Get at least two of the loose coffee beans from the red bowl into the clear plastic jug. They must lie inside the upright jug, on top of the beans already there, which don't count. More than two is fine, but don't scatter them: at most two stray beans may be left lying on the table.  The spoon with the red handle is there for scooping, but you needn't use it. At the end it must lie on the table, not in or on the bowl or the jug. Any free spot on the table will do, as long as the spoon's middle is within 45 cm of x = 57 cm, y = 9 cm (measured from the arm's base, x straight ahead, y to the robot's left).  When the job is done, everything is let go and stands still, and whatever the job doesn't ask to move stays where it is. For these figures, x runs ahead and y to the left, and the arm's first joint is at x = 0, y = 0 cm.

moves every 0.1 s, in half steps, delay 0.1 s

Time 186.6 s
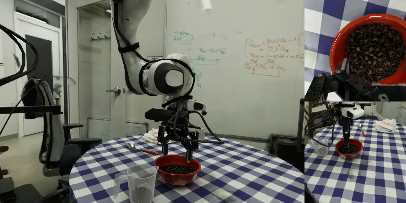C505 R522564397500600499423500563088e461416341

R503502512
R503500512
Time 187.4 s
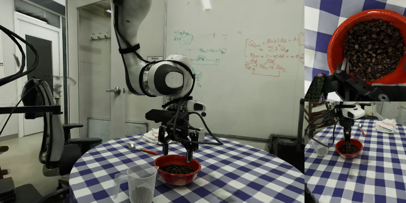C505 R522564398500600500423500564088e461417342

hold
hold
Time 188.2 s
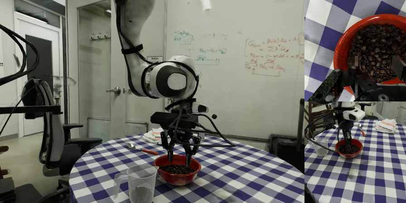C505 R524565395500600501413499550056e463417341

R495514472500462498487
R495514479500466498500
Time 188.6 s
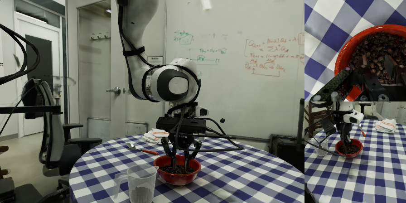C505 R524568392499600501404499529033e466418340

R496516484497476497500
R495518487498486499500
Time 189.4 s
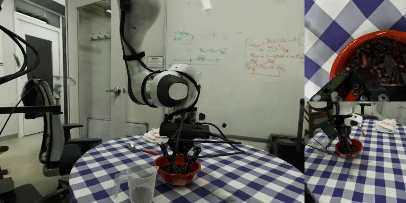C505 R524572391499600501402499518033e468420341

R500498492
R498498492
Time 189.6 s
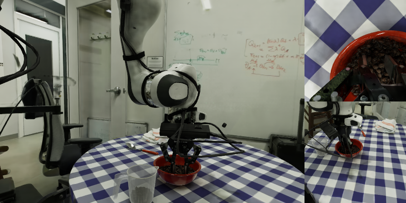C505 R524572391499600500402499517033e468420340

R496498493
R497498495
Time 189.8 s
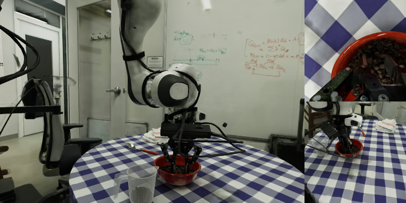C505 R525572391500600500401500516033e468420340

R495498497
R496496499
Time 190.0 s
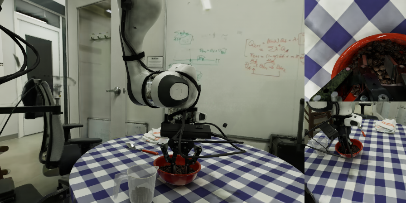C505 R524572390500600500401500516033e468420340

R496496499
R498496499
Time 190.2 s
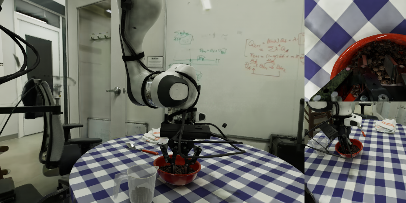C505 R524572390500600500401500516033e468420340

R500494498
R500494498
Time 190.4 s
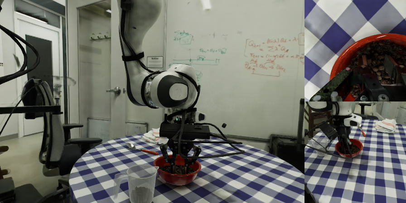C505 R524572390500600500401500517033e468420340

R500496498
hold
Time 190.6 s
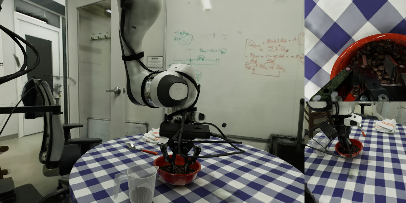C505 R524572390500600500401500517033e468420340

hold
R500506500
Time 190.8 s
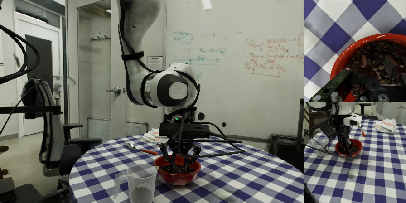C505 R524572390500600500401500517033e468419340

R500512500
R502516500
R502522501
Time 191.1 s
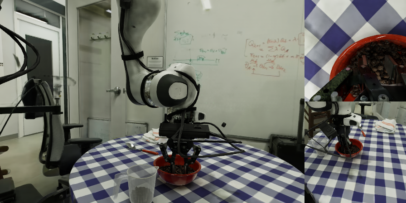C505 R524572390500600500401500517033e468419340

R502526501
R505526503
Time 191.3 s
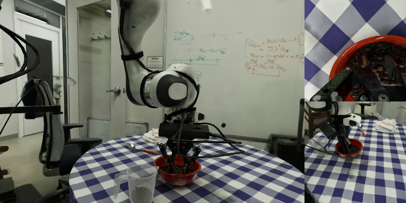C505 R523572390500600500401500517033e468419340

R505524503
R505520505
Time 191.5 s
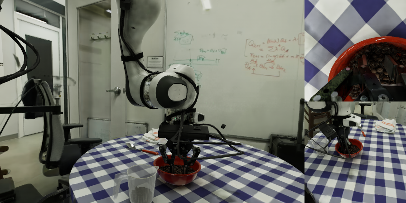C505 R523573390500600500401500517033e468420340

R507516504
R507516504
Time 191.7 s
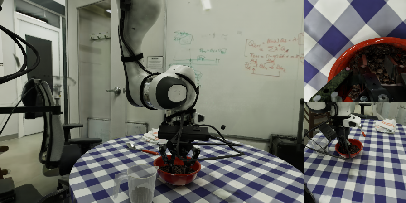C505 R523573390500600500401500517033e468420340

R507514504
R507514504
R505512505
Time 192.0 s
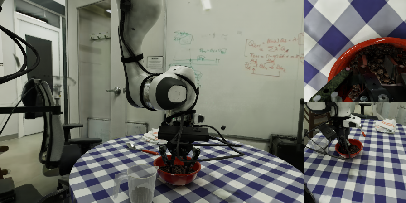C505 R523574390500600500401500517033e468420340

R505510505
R505508505
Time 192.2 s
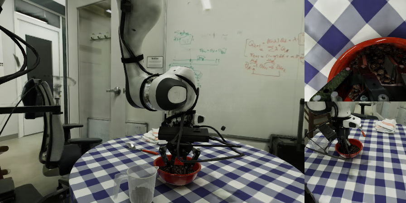C505 R523574390500600500401500517033e469421341

R505506503
R502504501
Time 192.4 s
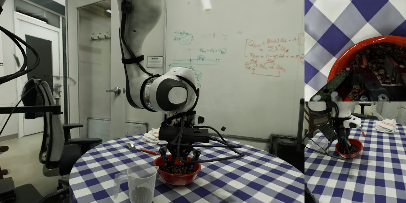C505 R524575390500600500401500517033e469421341

hold
hold
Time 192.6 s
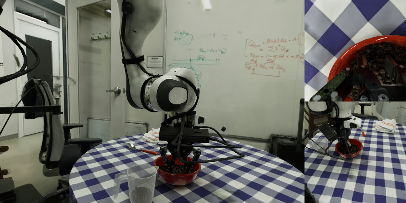C505 R524575390500600500401500517033e469421341

hold
R500502500500500500467
R500502498500500500467
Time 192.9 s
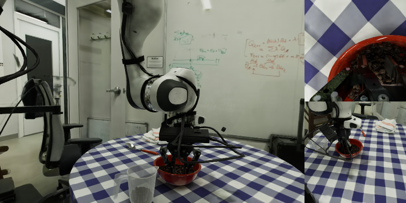C505 R524575390500600500401500517033e469421341

R500502498500500500470
R499502496500500500480
